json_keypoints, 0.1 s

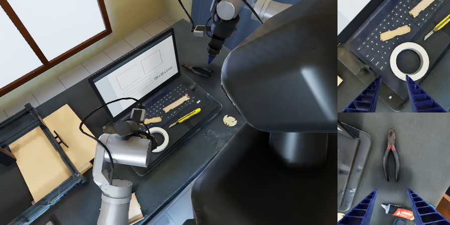R 411 -443 113, 17 5 -98, 32 -95 0, 61. L 351 45 102, 30 -40 -87, -81 -59 -1, 50. Camera 71 207 845, 34 -37 -87, -73 -68 0
{"right": {"points": [390.6, -449.4, 230.8, 397.7, -404.7, 112.6, 423.9, -481.2, 112.9]}, "left": {"points": [315.0, 93.1, 205.5, 322.6, 24.5, 101.4, 378.8, 65.3, 101.8]}}

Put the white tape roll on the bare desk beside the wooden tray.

{"right": {"points": [390.6, -449.4, 230.8, 397.5, -404.2, 112.6, 424.1, -481.8, 112.9]}, "left": {"points": [313.2, 93.3, 205.3, 320.2, 24.3, 101.2, 377.2, 65.3, 101.6]}}
